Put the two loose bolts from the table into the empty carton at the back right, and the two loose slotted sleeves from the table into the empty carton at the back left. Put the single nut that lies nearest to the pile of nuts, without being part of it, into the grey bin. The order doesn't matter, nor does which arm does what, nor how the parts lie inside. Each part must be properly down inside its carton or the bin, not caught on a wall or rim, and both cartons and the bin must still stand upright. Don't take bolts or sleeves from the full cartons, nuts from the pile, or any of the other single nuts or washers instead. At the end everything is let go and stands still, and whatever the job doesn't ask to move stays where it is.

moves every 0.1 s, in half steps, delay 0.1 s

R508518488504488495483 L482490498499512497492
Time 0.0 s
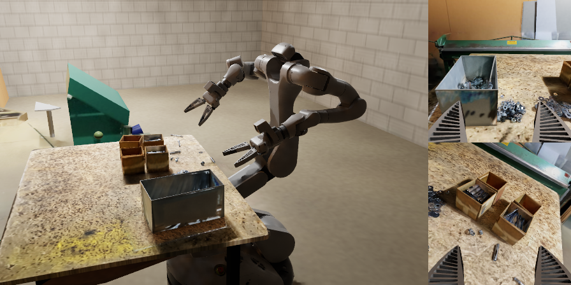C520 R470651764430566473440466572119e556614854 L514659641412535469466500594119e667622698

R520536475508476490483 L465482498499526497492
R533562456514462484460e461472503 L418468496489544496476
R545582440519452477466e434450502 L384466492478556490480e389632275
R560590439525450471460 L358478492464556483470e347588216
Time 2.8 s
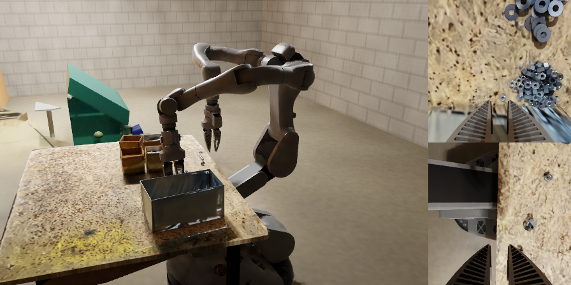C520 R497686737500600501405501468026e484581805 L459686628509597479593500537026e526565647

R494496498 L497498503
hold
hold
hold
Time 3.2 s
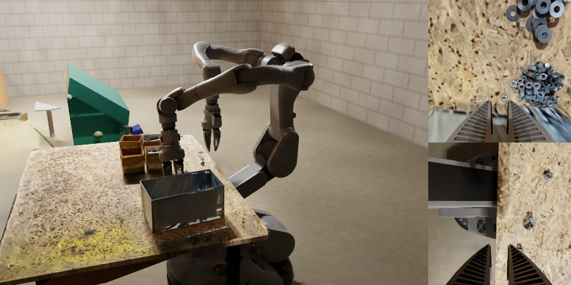C520 R497686737500600500405500468026e484580806 L458686629509597479593500537026e526565646

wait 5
R497500501498500499500 L512518491
R492498504496498499500 L521536482
R486496510494498498500 L527550478
R478494513495498496500e521462543 L525556477
R468492518e522450540 L519546483
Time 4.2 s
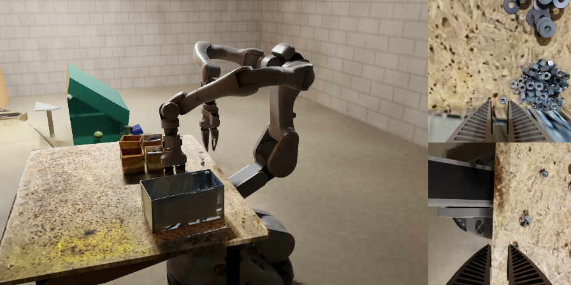C520 R495687740503600499406503467026e486578811 L461694626508598479593500537026e526567644

R447480511495500502500 L512534490e495508507
R449490518500498506500 L507520492e494500511
R455498520504496506500 L497506497
R469504514e501470496 L497504497
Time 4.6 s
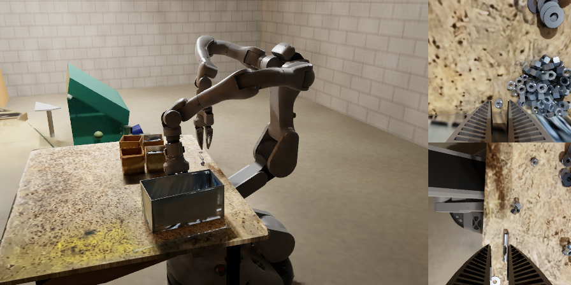C520 R485685744501600499406500465026e489572816 L463699624509597479593500537026e526569644

R478506509e502470494 L499504497
R484496498 L503504499500502500474
R491496497 L503504499500502500474
L503504497500500500488
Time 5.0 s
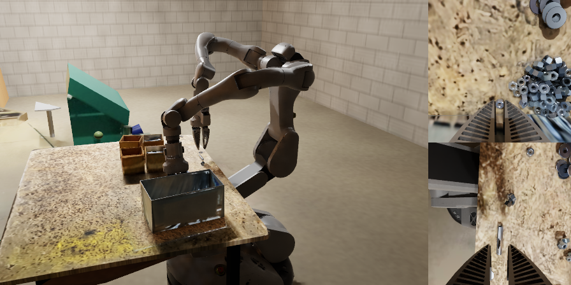C520 R483686745500600499406500465026e490568816 L462699624508598479593500537013e526569645

L503504497500500500488
L503502497498500499488
L501476504
L497450514
L496406524501498503490
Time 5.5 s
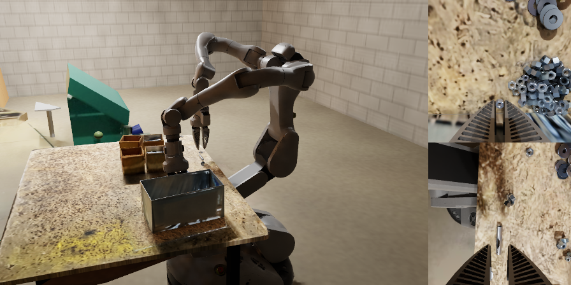C520 R482686745500600499406500465026e489568816 L462694626508597479593500537013e527564645

Re498484489 L495376532501496503490
Re498480489 L503362522504488508490e536400494
R496494494 L513364517506482513490e552398480
R499496497 L530382481509474516490
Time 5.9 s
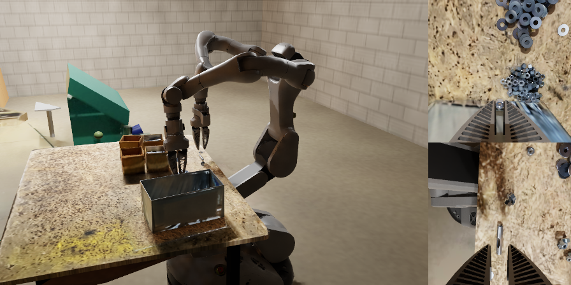C520 R482686745500600499406500465026e489566815 L463670633506598483590502543013e534550641

L545406457513466517490
L568440422513460511490
Re497486490 L581462399514460509490
Re498484489 L575486404511466506490
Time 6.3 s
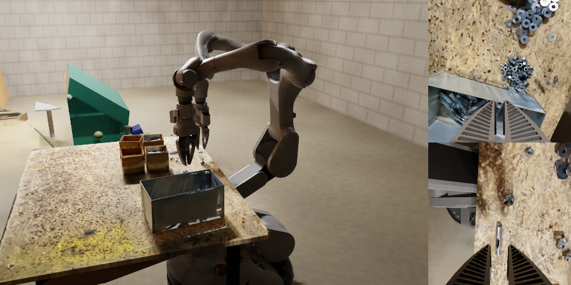C520 R483686746501600499406501465026e490565815 L475656620500600493577504564013e550540629

R495496496 L564496421509472503490
L547504447509478499490
L532506465507484498490e519500488
L518504481503492499490e507496498
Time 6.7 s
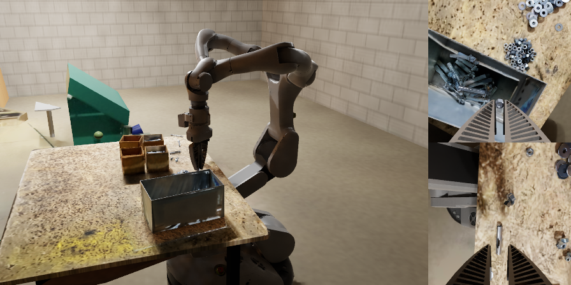C520 R482686745500600499406500465026e490563814 L486657609501600500566500575013e560540621

Re496496492 L503498492
Re496496492
hold
hold
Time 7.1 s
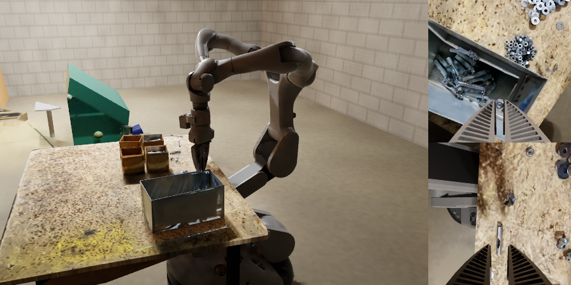C520 R483686745500600499406500465026e489563814 L486656608500600500565500576013e561540620

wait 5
R501514498502504501500 L506524508
R503530497502510501500 L514546515
R508544503503510499500 L514580514
R508550507503508499500 L509604505
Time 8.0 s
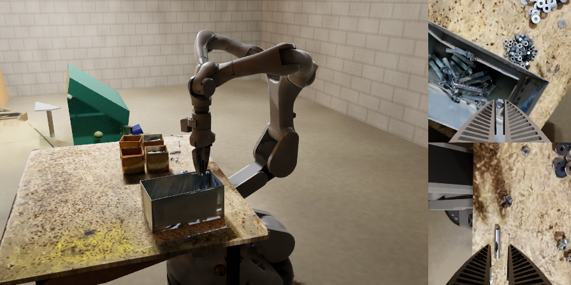C520 R482690744499600499405499470026e488566812 L486664609499600499565501576013e560544619

R507542505 L512612502
R507532505 L509608503
R505522504 L506588502
R504518501 L506570502
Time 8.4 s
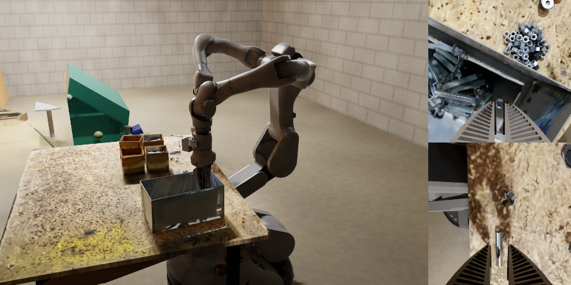C520 R483697745500600500404500472026e487570811 L488685609500600499565501576013e557553616

R502514501 L503548503e493536491
R502510501e499494496 L501534503e496528492
R500506500e499490496 L510526495
L506518494
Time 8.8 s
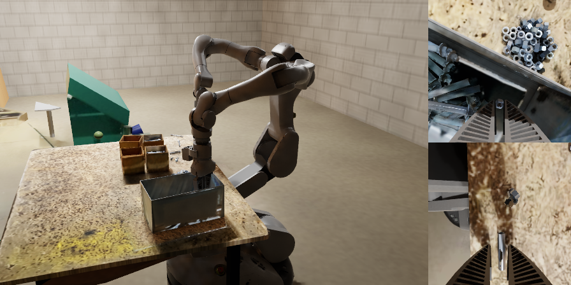C520 R483699745500600500404500471026e486570810 L488692611500600500565500576013e555558615

R498500499500500500474 L500508494500498500514
R500500500500500500474 L499502496500498500509
R502500501500500500491 L499500497500500500507
R502500501500500500491
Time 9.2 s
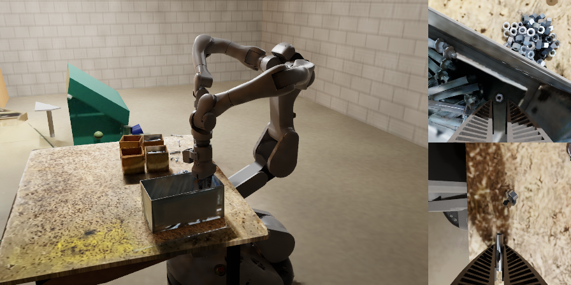C520 R483699745500600500404500472010e486570810 L488693610500600500565500576021e555559615

R502500501500500500491
hold
R502472501 L498486499
R502446501 L498470499
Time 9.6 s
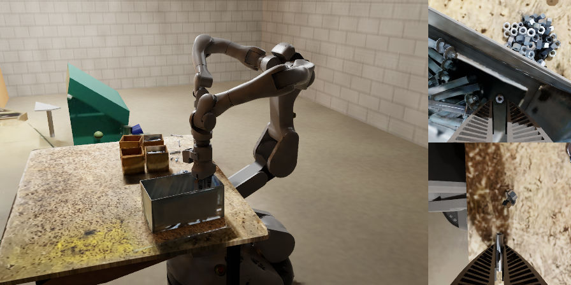C520 R483697745500600500404500472010e487568810 L488692610500600501565499576021e555558615

R474418491499500504491 L499442497
R446402479497502509491 L501422496
R409404463496502518491 L498406495
R387412455495502519491 L498400495
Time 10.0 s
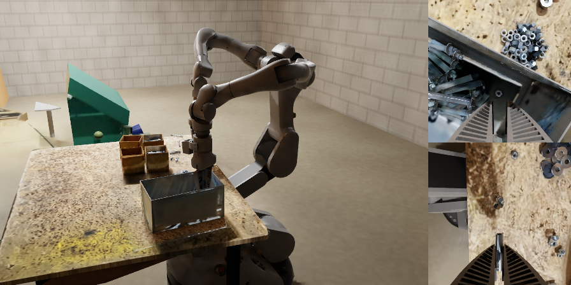C520 R474680740495600498404495473010e488560810 L488679610501600501565499576021e558552616

R377426452495502519491 L495406496
R375436447494502517491 L495416496
R372450443494500517491 L504420499496500505530
R370458443494498517491 L512420502495500507530
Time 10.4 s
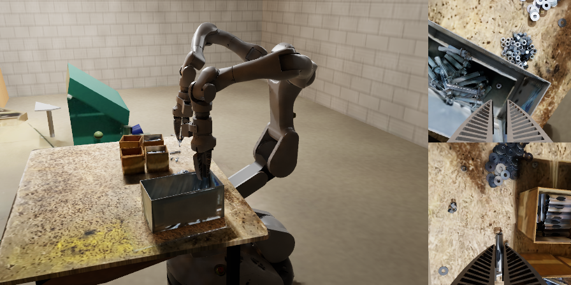C520 R448667730482598494405481475010e488555804 L488662610499600500565500576035e564543617

R372470443493498513491e481524459 L527428508495498509534
R372480441494498511491e478538456 L535434508493498513521
R376502449494500511491 L539452510497500509511
R377508447492500510491 L536464511500500506500
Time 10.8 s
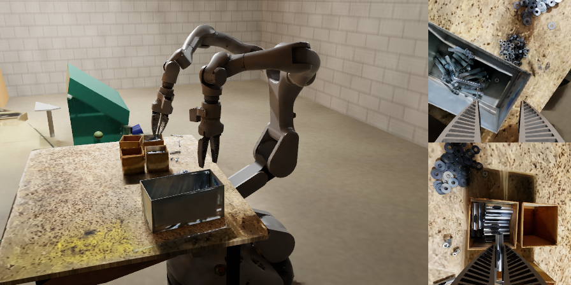C520 R421661719472595489408470475010e484559795 L495650613493600497565506576068e575538615

R395514454493500508491 L527478508
R412518460495500507491 L519486507e526484505
R442522473496500505491 L512494502e512480508
R464522481497500503491e493540483 L497490501
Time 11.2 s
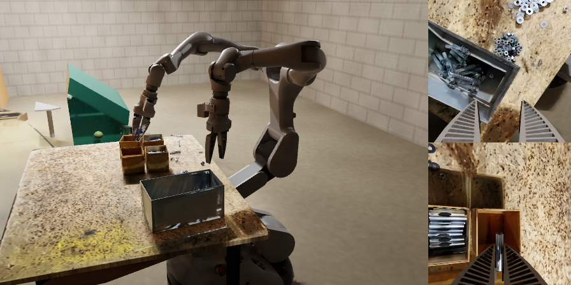C520 R402662711467593485409464477010e482566787 L500647614493600498564507576069e582537615

R484514492 L496494501
R499514502
R501508503
R502506501
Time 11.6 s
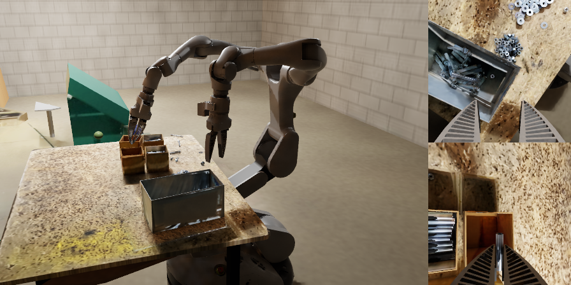C520 R399663709466593484410463478010e481569785 L499647614492600497564507576069e582536615

R504506501
R502504501
R502504501
R502504501
R502504501
R502504501
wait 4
R506514496493498491491
R511526493486496485491
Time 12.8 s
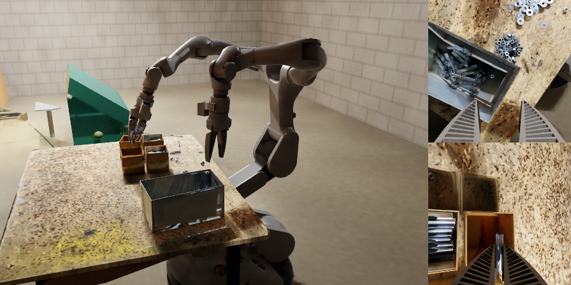C520 R400665708469593482409465477010e481571785 L499647614492600497564507576069e582536615

R497558490490498488491
R485582484496500494491
R484594479
R484590479
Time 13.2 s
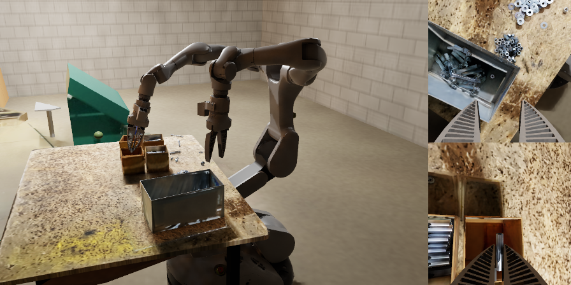C520 R398678706474594478407469478010e480580782 L499647614492600497564507576069e582536615

R487572483
R490556486
R493538489
R498528493
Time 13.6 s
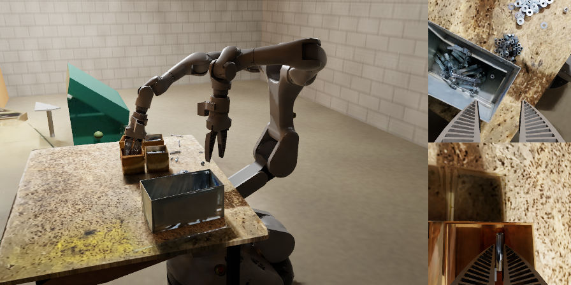C520 R395689703474594478407469478010e481590775 L499647614492600497564507576069e582536615

R498516493
R498512495
R499506497500500500514
R501502498500500500510
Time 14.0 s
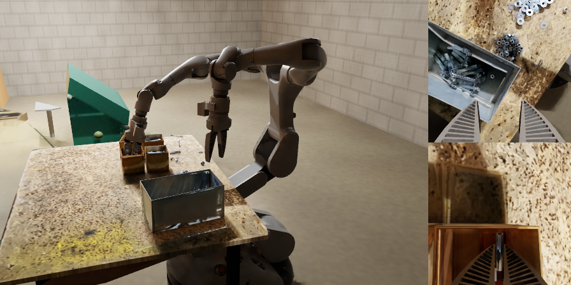C520 R394692703474594478407469478011e482593773 L499647614492600497564507576069e582536615

R501500498498500499508
hold
hold
hold
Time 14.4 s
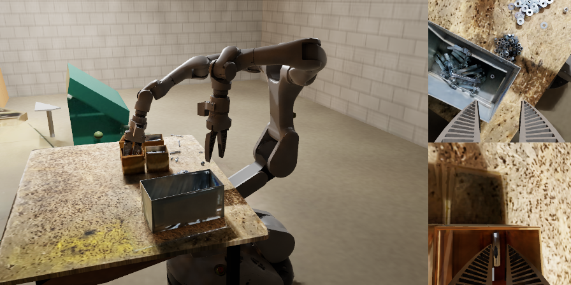C520 R394692702474594477407469478018e482592773 L499647614492600497564507576069e582536615

R505472504
R508446507
R505396515e489438543
R510368520
R519370535501508498500
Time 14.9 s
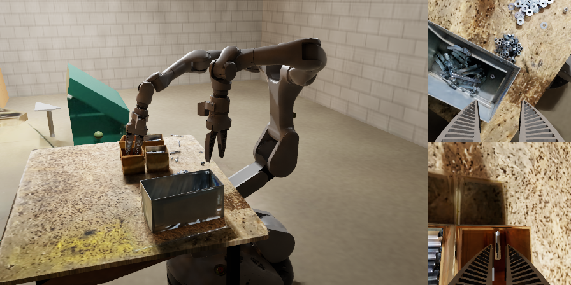C520 R399676704475594477407470478018e481583780 L499647614492600497564507576069e582536615

R529382542500514494500
R561412560497530484500
R585438577495546477500
R595466589498556476505
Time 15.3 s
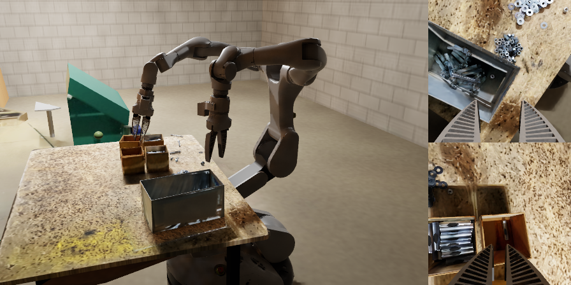C520 R412659715483596480402482497018e481571791 L499647614492600497564507576069e582536615

R598484595501560475505e509502557
R594502593504560476505e506522543
R591520596507560475500
R573524581509548480500
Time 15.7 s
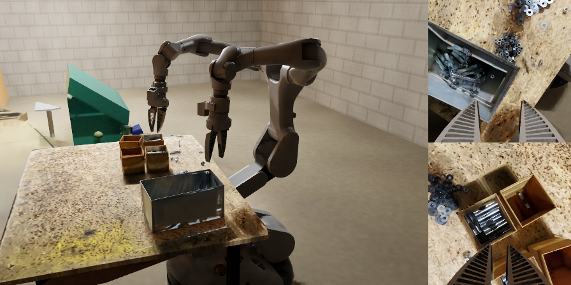C520 R431659731492599485407498537024e483569801 L499647614492600497564507576069e582536615

R549506564507542487500
R537498558505542491500e516462531
R534502559507542492500e520460533
R526508558506548494500
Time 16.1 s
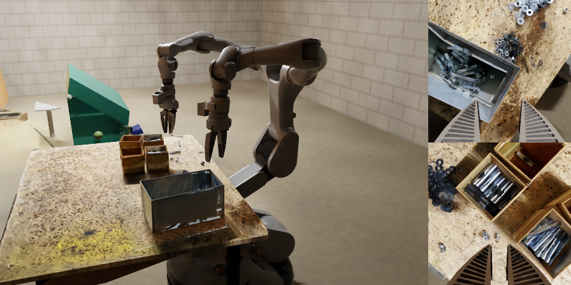C520 R443663743500600492422505562024e486565807 L499647614492600497564507576069e582536615

R522516563508554496500
R510542572509558499500
R499560574508560501500
R493570555506540502500
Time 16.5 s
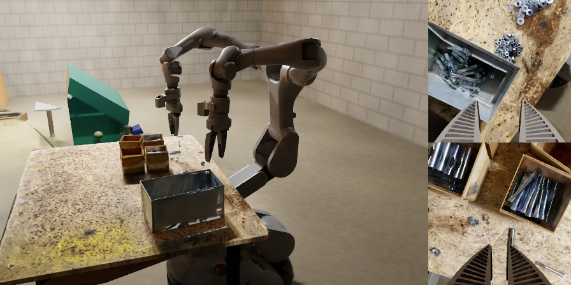C520 R447673759501600499454502589024e490561814 L499647614492600497564507576069e582536615

R487572536503520503500
R496562522502508501500
R505548515
R506526506e498524506
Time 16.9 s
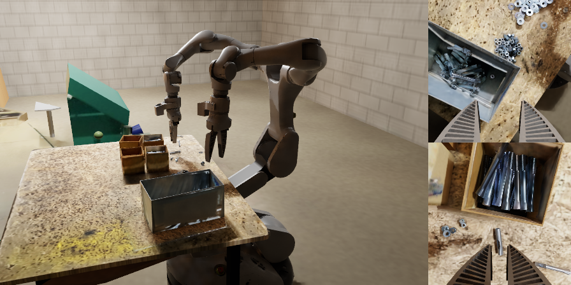C520 R445685763499600500463500593024e491565818 L499647614492600497564507576069e582536615

R505510504e501516504
R504506506
R502502505
R503500503
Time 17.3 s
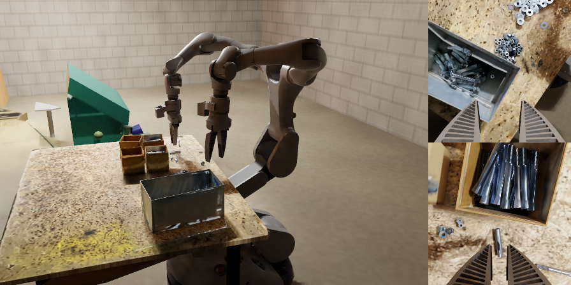C520 R445686763499600500463500593024e491568819 L499647614492600497564507576069e582536615

R503500503
R503500503
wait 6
R502520501500488500500
R504540499500476500500
R511552498499482496500
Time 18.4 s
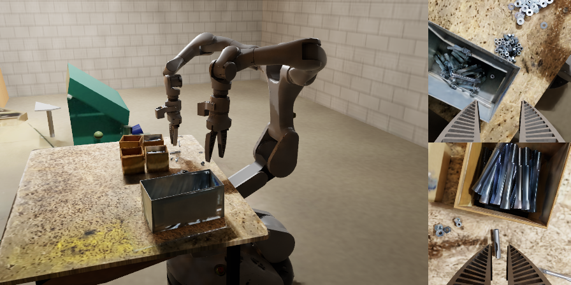C520 R445689764498600500455499589024e491569818 L499647614492600497564507576069e582536615

R510552497501492496500
R504540499
R501528496e499526502
R497518497e501522504
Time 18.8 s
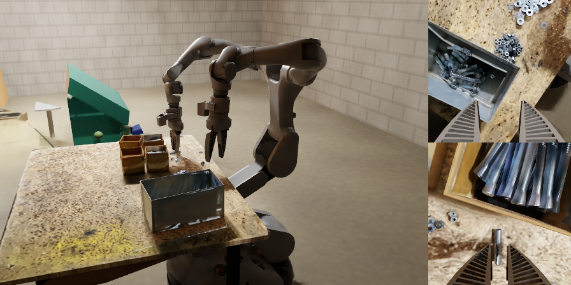C520 R446697763500600500451500587024e489573816 L499647614492600497564507576069e582536615

R502516505
R503510503
R500506500
R498504499498500499476
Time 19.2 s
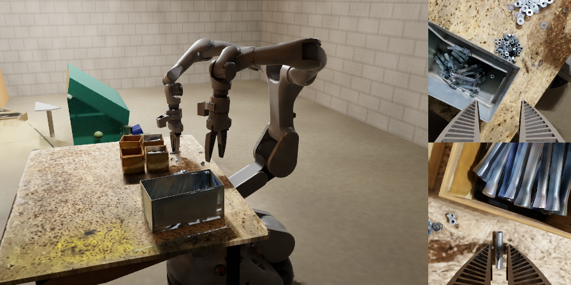C520 R447699764500600501451500587024e489576817 L499647614492600497564507576069e582536615

R498502499498500499476
R500500500500500500491
R501502498500500500491
R501502498500500500491
